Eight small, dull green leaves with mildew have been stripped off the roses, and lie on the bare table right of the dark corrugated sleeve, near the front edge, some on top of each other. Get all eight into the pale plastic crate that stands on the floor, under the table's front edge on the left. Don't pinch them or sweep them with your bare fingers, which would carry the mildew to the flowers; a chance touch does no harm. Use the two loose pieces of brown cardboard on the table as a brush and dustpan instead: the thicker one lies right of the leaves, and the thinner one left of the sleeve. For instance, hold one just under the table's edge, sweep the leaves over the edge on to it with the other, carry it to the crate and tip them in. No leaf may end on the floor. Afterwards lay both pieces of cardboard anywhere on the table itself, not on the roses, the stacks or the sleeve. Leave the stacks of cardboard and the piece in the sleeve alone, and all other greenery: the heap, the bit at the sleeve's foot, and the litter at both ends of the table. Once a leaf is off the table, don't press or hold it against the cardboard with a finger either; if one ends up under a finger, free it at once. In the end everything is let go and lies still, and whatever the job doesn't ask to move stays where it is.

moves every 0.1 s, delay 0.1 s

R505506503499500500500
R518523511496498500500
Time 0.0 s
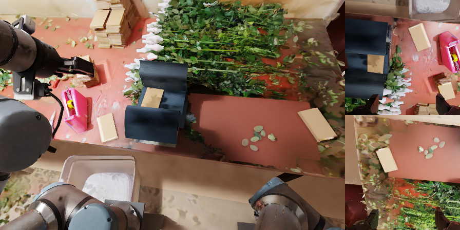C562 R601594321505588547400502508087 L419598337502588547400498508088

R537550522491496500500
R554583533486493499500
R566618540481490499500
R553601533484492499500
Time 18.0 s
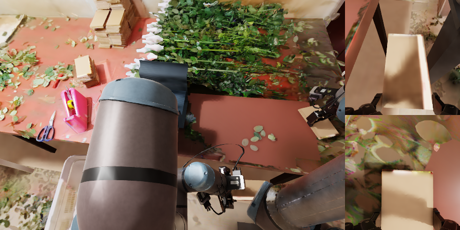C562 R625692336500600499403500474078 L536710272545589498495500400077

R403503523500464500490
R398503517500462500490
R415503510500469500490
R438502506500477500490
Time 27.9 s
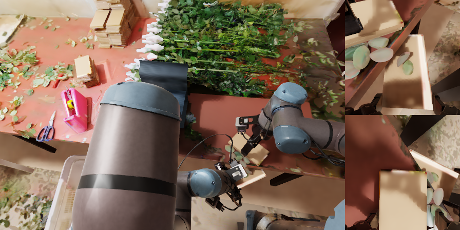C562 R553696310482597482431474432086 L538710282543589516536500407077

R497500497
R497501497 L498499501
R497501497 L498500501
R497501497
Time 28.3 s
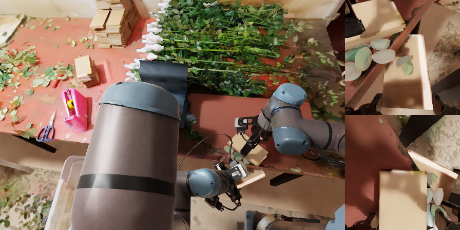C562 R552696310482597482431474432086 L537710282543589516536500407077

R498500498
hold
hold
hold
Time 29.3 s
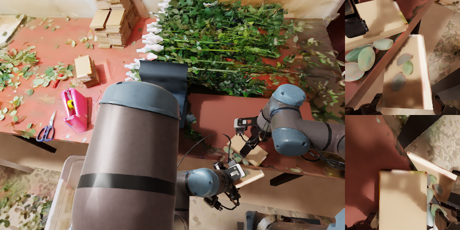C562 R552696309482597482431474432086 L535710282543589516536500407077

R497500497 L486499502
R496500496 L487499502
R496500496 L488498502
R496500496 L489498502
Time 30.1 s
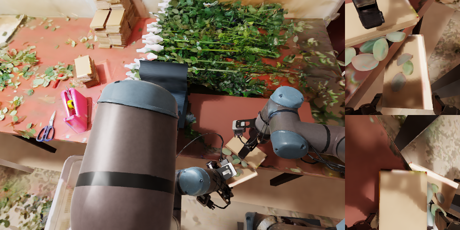C562 R550696307482597482431474432086 L530710283542589516536500407077

R496500496 L494499501
R496500497 L494499501
R497500498 L494499501
R498500498 L495499501
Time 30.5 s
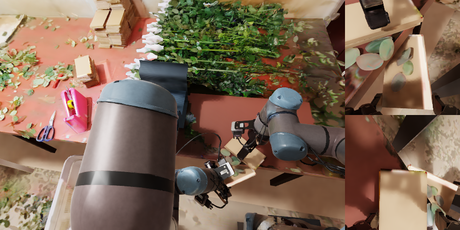C562 R549696306482597482431474432086 L528710283543589516536500407077

R498500499 L495499501
R498500499 L496499501
R498500499 L496499501
L496499501
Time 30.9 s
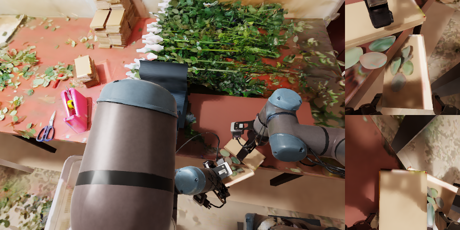C562 R548696305482597482431474432086 L527710284542589516536500407077

R498500499 L496499501
L496499500
R498500499 L497499500
L497500500
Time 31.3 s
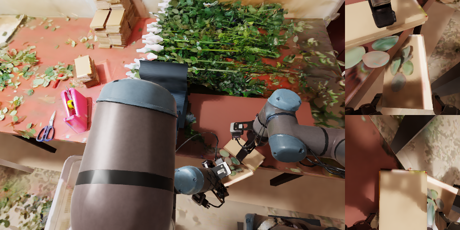C562 R548696305482597482431474432086 L526710284543589516536500407077

R499500499 L497500500
R499500499 L497500501
L497500500
L498500500
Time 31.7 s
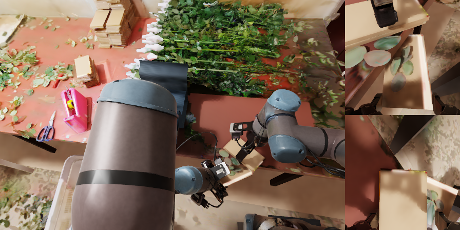C562 R548696305482597482431474432086 L525710284543589516536500407077

hold
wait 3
R499500500 L494499501
R499500499 L489499502
L488499502
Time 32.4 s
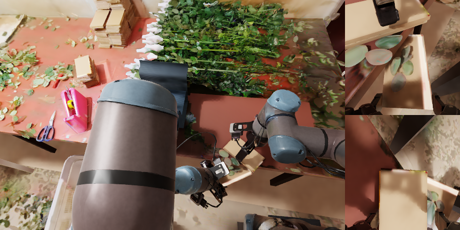C562 R548696305482597482431474432086 L524710284543589516536500407077

R496500496500498500500 L488499503
R494500494 L489500503
R491500491500496500500 L490500502
R489500488500496500500 L492500502
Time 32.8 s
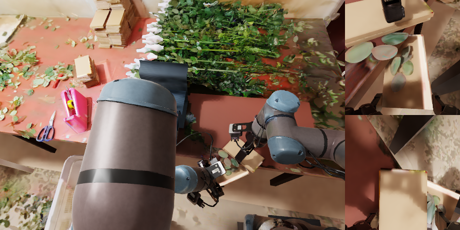C562 R546696304482597482432474432086 L521710285543589516536500407077

R490500489499496500500 L490500502
R492500490499496500500 L488500503
R494500492499497500500 L486500503
R495500494 L486500503
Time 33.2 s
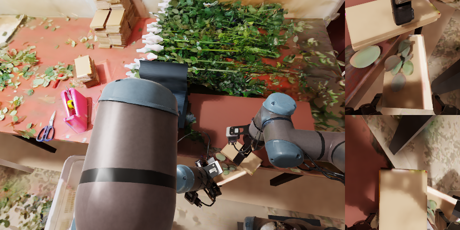C562 R544696302483597481434474430086 L519710285543589516536500407077

R496500495 L486500503
R497500496 L487500502
R498500496 L488500502
R498500497500499500500 L490500502
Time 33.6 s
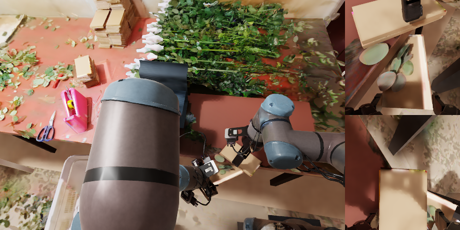C562 R543696300483597481435474429086 L515710286543589516536500407077

R499500497 L491500502
R499500497 L492500502
R499500497 L492500502
R499500498 L492500502
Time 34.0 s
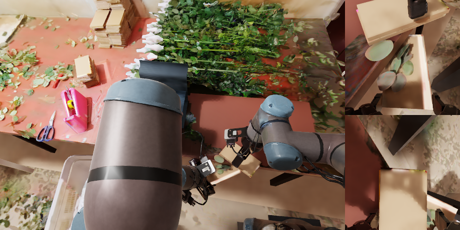C562 R543696300483597481435474428086 L513710286543589516536500407077

R499500498 L493500502
R499500498 L494500501
R499500498500499500500 L494500501
R499500498 L495500501
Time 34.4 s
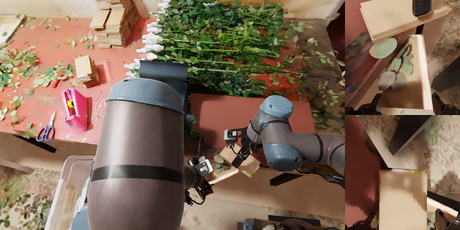C562 R543696299483597481435474428086 L511710286543589516536500407077

L495500501
R499500499 L496501501
R499500499 L496501501
R498500498 L496500501
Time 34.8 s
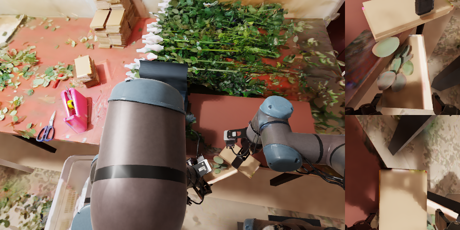C562 R542696299483597481436474428086 L510710286543589516536500407077

R498500498500499500500 L496500501
R498500498 L496500501
R498500498 L496500501
R499500498 L496500501
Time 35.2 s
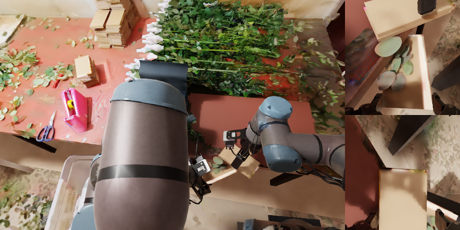C562 R542696298483597480436474427086 L509710286543589516536500407077

R499500498 L496500501
L497500501
L497500501
hold
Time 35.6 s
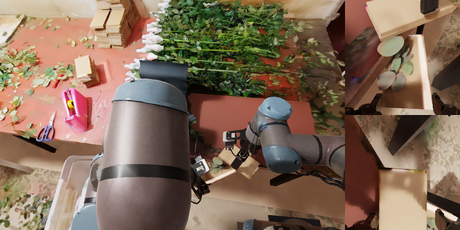C562 R541696298483597480437474427086 L509710287543589516536500407077

hold
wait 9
R501502501504499496500
R501504502508499493500
R501504502509499492500
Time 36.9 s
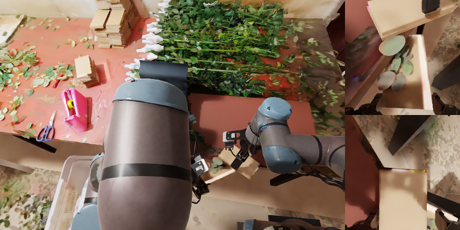C562 R541696298485597482436476427086 L508710287543589516536500407077

R502505503511499491500
R502505503512500490500
R502504502510500491500
R502504502510500491500
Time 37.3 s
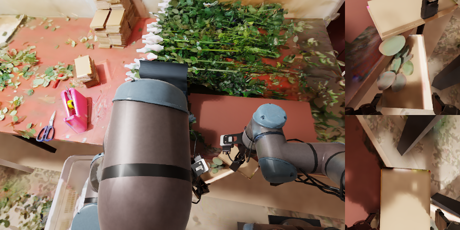C562 R542697298492599491435488425086 L508710287543589516536500407077

R502503502509500492500
R502503502507500493500
R501502501506500495500
R501501501504500497460
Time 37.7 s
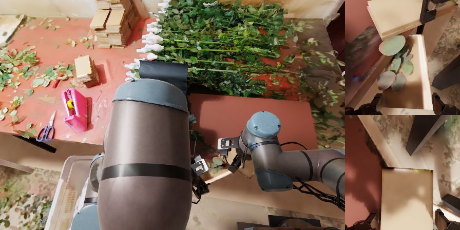C562 R542698299498600498435497424086 L508710287543589516536500407077

R501501500502500498460
R500501500501500499460
hold
R500500500500500500460
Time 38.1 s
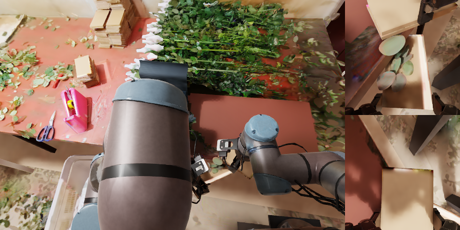C562 R542698299500600500435499424078 L508710287543589516536500407077

R500501500500500500460
R500501500500500500460
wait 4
R500500499
R500500498
R500500497
R500500496
R499500495
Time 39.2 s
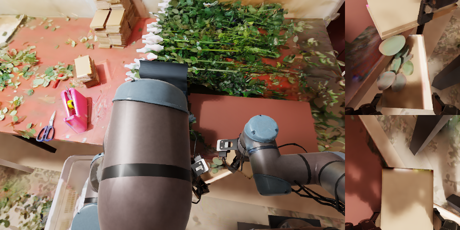C562 R542698299500600500435500424078 L508710287543589516536500407077

R499500495
R499500495
R499500496
R499500496
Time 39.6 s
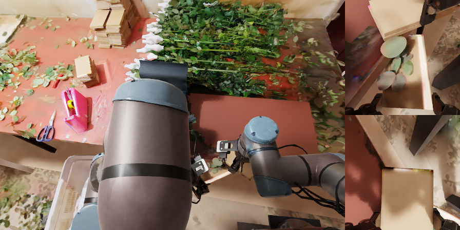C562 R542698298500600500435500424078 L508710287543589516536500407077

R499500496
R499500496
R500500497
R500500497
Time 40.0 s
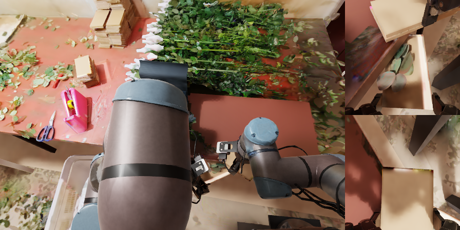C562 R542698297500600500435500424078 L508710287543589516536500407077

hold
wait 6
R500498501 L503500494500502500490
R500495502 L506500489500504500490
R500493502 L509500484500506500490
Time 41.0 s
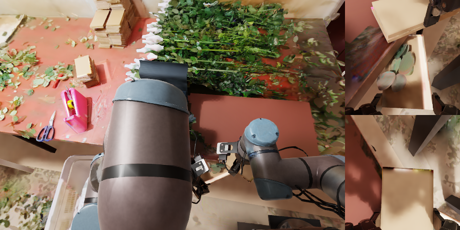C562 R542698296500600499435500424078 L508710286543589516536500407077

R502492509 L508500485500509500490
R503492514 L506500487500511500490
R504493517 L503500490500511501490
R505494520 L501500493500512500490
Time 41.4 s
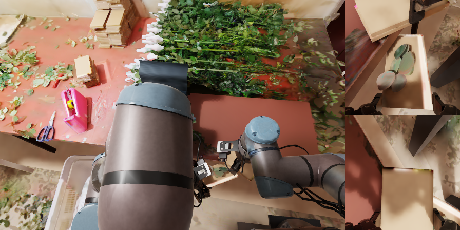C562 R543696298500600500435500424078 L510710283544589513528500404077

R505496521 L500500495500512500490
R505497522 L499500495500512500490
R506498523 L499500495500512500490
R506499524 L499501495500512500490
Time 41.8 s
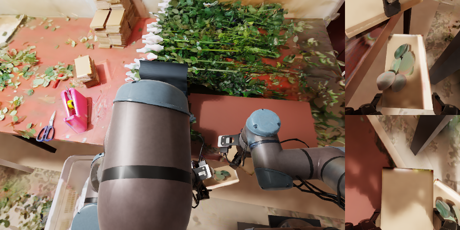C562 R544695303500600500435500424078 L510710281545589508519500402077

R506500524 L499500495500512500490
R506501525 L499500495500512500490
R506501525 L499500495500512500490
R506502524 L499500496500512500490
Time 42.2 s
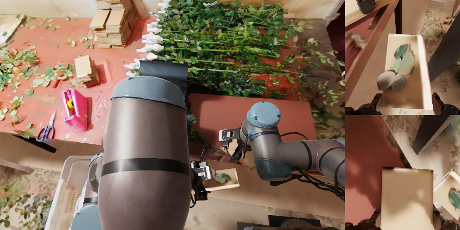C562 R545695308500600499435500424078 L510710280545589504509500400077

R506504522 L499500496500512500490
R505507520 L499500496500512500490
R504507515 L499498497500509500490
R502507510 L499496498500506500490
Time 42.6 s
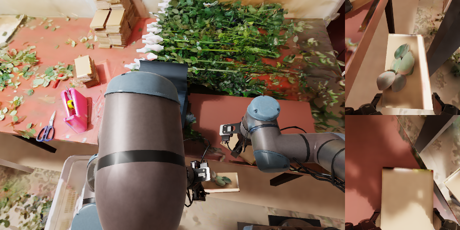C562 R546696313500600499435500424078 L510710279545589500500500400077

R501505507500500500514 L500490499500504500490
R501504504500500500509 L500485499
R500496503500500500509 L500483500
R500489502500500500509 L500482500
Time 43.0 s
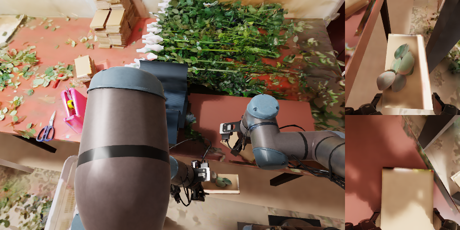C562 R547698314500600499435499424078 L510707278545589498496500400077

R500483502500500500509 L500482500
R500484502 L500486500
R500482501 L500486500
R500480501 L499486500
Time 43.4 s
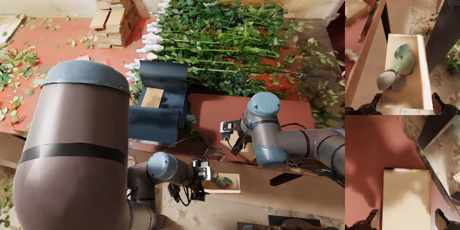C562 R547695315500600499435499424086 L510704278545589498495500400077

R500478501 L499485500
R500480501 L500487500
R500485502 L500486500
R500490502 L500485500
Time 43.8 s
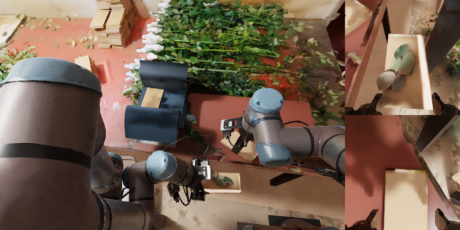C562 R547690314500600499435499424086 L510700278545589498495500400077

R500494502 L500485500
R500497501 L500489500
R500498501 L500492500
L500492500
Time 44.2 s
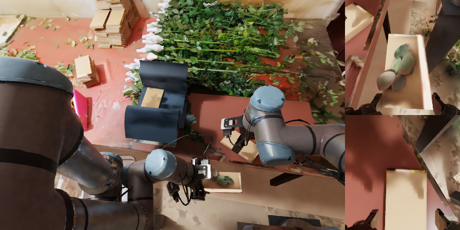C562 R547688315500600499435499424086 L510697278545589498495500400077

L500490500
L500489500
L500488500
L500488500
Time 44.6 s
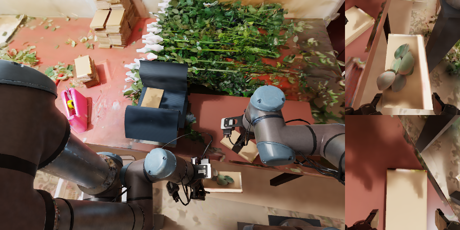C562 R547688315500600499435499424086 L510695278545589498495500400077

L500489499
L500490499
L500492500
L500493500
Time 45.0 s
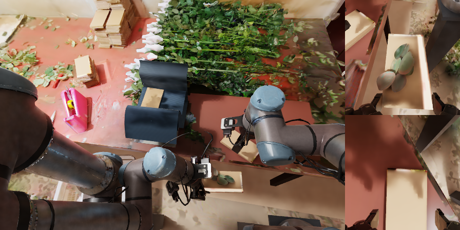C562 R547688315500600499435499424086 L510692278545589497495500400077

L500493500
L500493500
L500494500
L500494500
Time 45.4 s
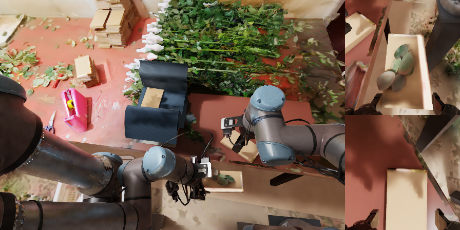C562 R547688315500600500435500424086 L510691278545589497495500400077

L500495500
L500495500
L500495500
L500495500
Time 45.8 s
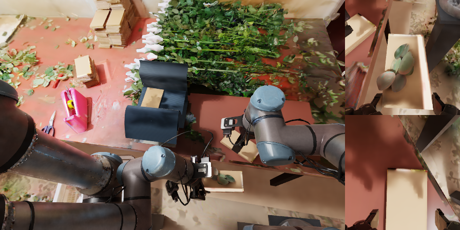C562 R547688315500600499435500424086 L510689278545589497495500400077

L500495500
L500496500
L501496500
L501496500
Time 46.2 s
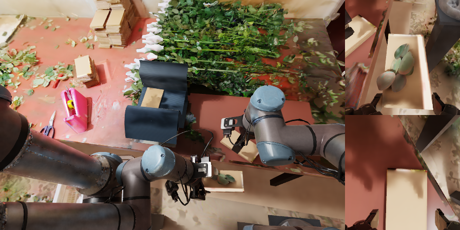C562 R547688315500600499435499424086 L510688278545589497495500400077

L501496500
L500496501
L500496501
L500497501
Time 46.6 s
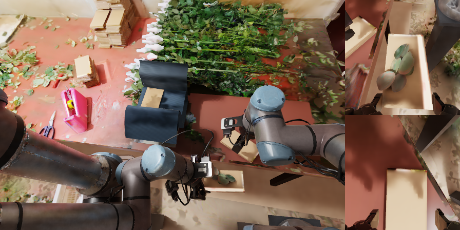C562 R547688315500600499435499424086 L510687278545589497495500400077

L500498500
hold
hold
hold
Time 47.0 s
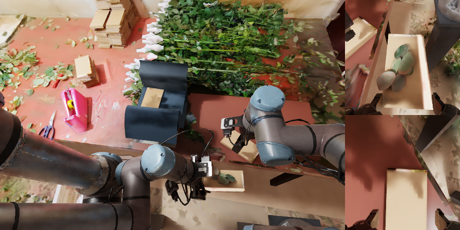C562 R547688315500600499435499424086 L510687278545589497495500400077

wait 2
L500499501
L500497502
L500493504501502501490
L500488507501503501490
L499482509501505502490
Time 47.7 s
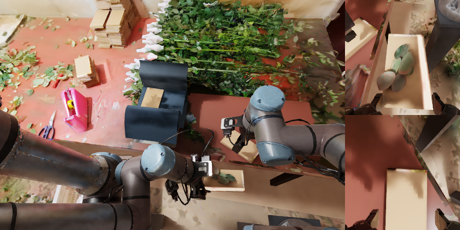C562 R547688315500600499435499424086 L510686278545589498495500400077

L497476512501507502490
L494469514501508503490
L491462515501509503490
L486455516500510503490
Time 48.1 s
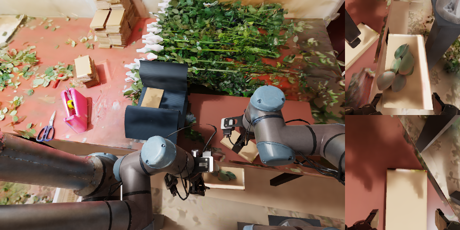C562 R547688315500600499435499424086 L509680281543590496489501401077

L481448516500510502490
L475442515500511502490
L468437514500511501490
L461433511499512501490
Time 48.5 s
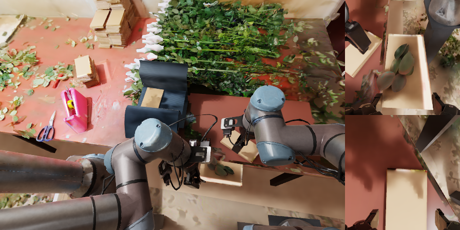C562 R547688315500600499435499424086 L505669285541591493481501402077

L454430507499512500490
L449429502499512500490
L444429496499511499490
L441431491499511498490
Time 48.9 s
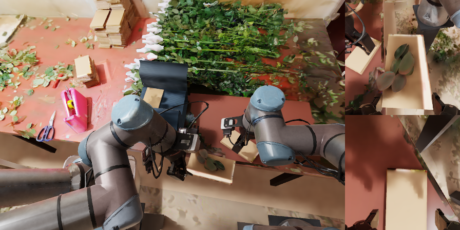C562 R547688315500600499435499424086 L495653287539591488472500404077

L440435486499510498490
L440440482499509497490
L443446479499508497490
L448453478499507497490
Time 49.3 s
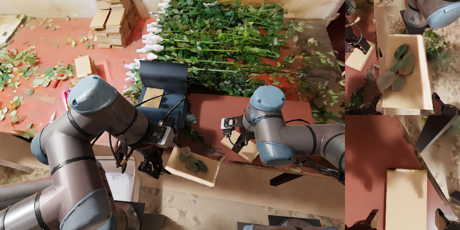C562 R547688315500600499435499424086 L479635283540590484463500407077

L454461479499506497490
L463469481499505498490
L473478485499504498490
L483486490
